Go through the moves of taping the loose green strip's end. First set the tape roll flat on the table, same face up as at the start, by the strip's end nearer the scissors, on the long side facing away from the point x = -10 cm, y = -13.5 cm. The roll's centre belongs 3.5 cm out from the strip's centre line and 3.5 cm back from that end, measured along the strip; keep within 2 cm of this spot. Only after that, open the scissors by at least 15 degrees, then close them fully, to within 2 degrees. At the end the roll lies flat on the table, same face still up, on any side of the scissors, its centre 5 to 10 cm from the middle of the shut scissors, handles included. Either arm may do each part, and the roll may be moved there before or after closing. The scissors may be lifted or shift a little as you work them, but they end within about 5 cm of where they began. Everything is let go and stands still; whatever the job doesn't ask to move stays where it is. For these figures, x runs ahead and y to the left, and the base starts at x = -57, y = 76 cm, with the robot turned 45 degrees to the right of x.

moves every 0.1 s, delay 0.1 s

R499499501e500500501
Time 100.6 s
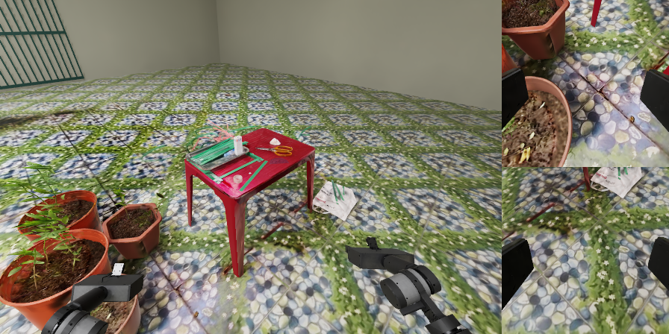C533 R598674376501568574600501498086e604634252 L394686358495567574600504503086e394637233 E500534

R497496501500502503500e501499503
R493490503499504507500e502498506
R489485505499504510500e503496511
R484481506499505512500e505495513
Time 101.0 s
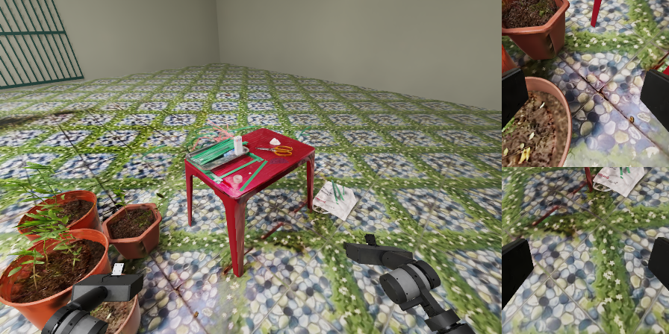C533 R595670377498568573599508495086e604633254 L394686358495567574600504503086e394637233 E500534

R480477505497506514500e506494516
R476473504496506516500e506492520
R472470502496507518500e507490521
R469469498494507518500e508489522
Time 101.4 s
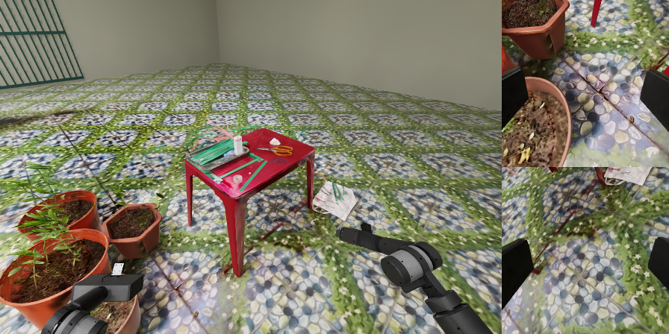C533 R585660379489570571594530485086e607630262 L394686358495567574600504503086e394637233 E500534

R468468493492506517500e508486524
R468467489491505516500e508485525
R468469484489505515500e508483524
R470471478488505513500e509481524
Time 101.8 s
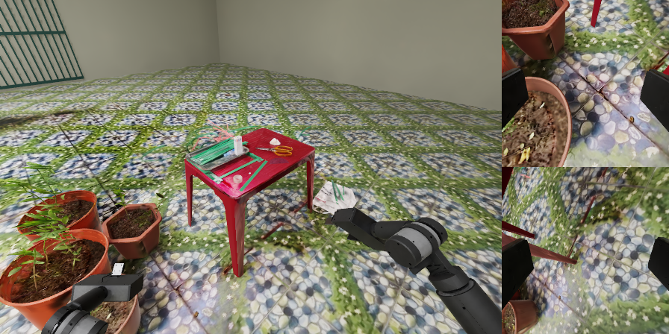C533 R571646375476574563582550472086e610624272 L394686358495567574600504503086e394637233 E500534

R474473473487505510500e509480523
R479477469486505508500e509479522
R483480466486506505500e509478521
R490483464486506502500e508478519
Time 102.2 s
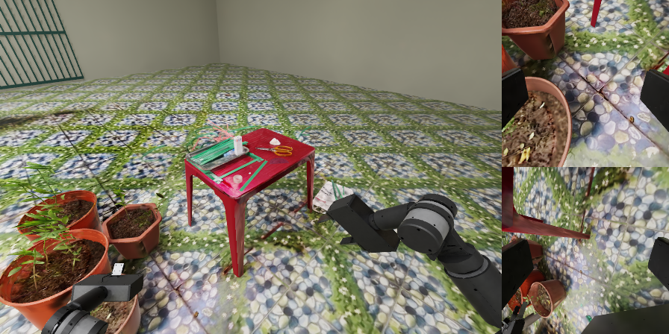C533 R560636363469582549571554454086e614615282 L394686358495567574600504503086e394637233 E500534

R496486464487506499500e508478518
R502488464488506497500e508478516
R508490466489506495500e507480513
R512492469491507494500e506481512
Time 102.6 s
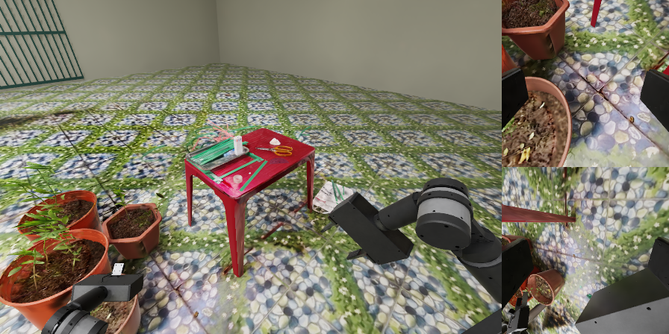C533 R559630347475590535567542439086e617606289 L394686358495567574600504503086e394637233 E500534

R514493472492507493500e506482510
R515494475493506493500e505484508
R514495480495505494500e504487506
R513496485497504494500e504490504
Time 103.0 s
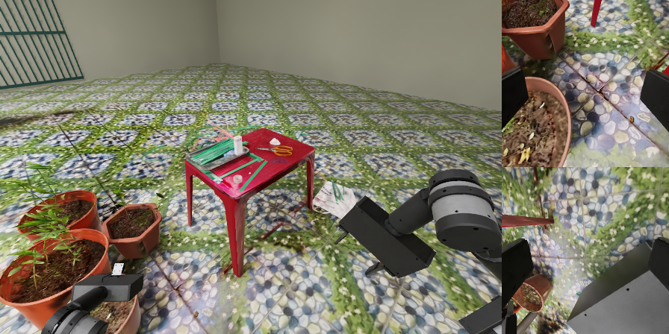C533 R565627335487596526564528428086e619598293 L394686358495567574600504503086e394637233 E500534

R510497490498503496500e502493503
R506498494499502498500e501497501
R502500498e500499500
hold
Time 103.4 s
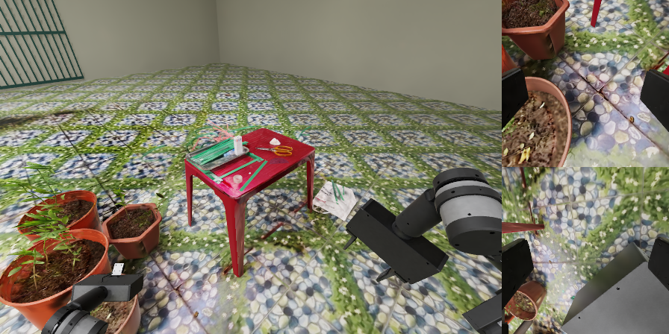C533 R569626332493597524563523425086e620595295 L394686358495567574600504503086e394637233 E500534

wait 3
B504497504
B508495509
B512492514
B515490516
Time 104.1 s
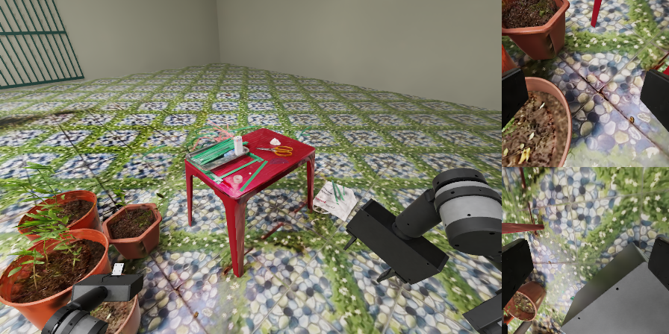C533 R572624331493597524562523425086e623593295 L397684359495567574600504503086e397635234 E500534

B516489518
B516489518
B516489518
B516489519
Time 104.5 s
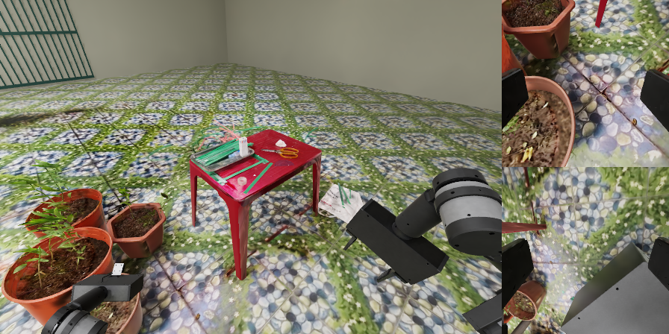C534 R571625332493597524563523425086e622594296 L396685359495567574600504503086e396635234 E500534

B516489519
B516489519
B516488519
B516488518
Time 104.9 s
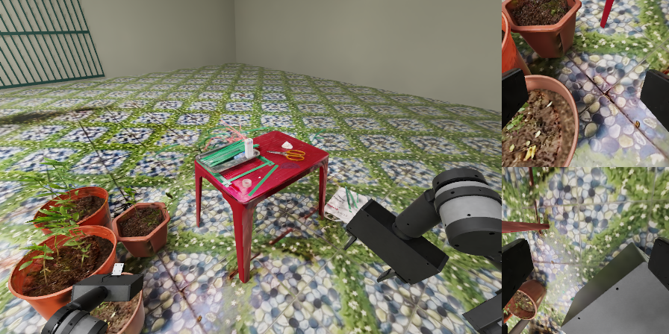C534 R569630331493597524562523425086e620599294 L393690358495567574600504503086e393641233 E500534

B516488518
B516489518
B516489518
B516489519
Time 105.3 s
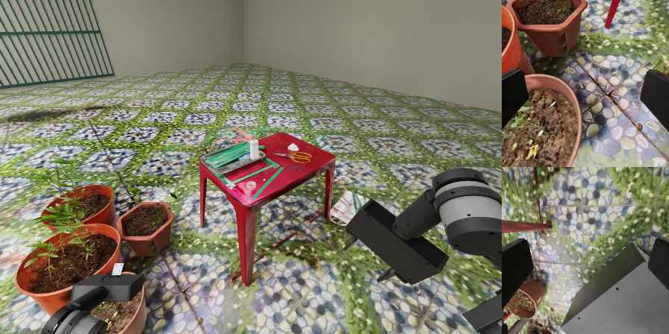C534 R571626332493597524562523425086e623595295 L396686359495567574600504503086e396637233 E500534

B516489519
B516488519
B516488519
B516488518
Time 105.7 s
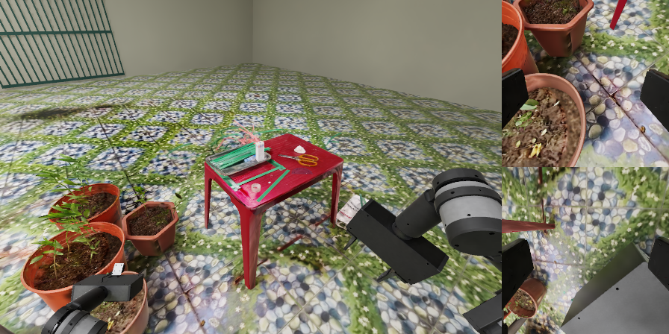C533 R571622332493597524563523425086e622592295 L395683358495567574600504503086e395633233 E500534

B516489518
B515489518
B515489519
B515489519
